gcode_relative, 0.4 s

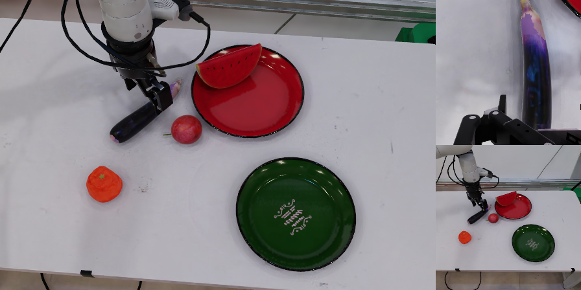R 529 229 68, 0 0 -100, -16 -99 0, 83. Camera 198 -174 813, 39 26 -88, 57 -82 0

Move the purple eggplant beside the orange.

G91 G1 X0.4 Y-1.2 Z-30.2 A0.0 B0.5 C1.7 S68.0
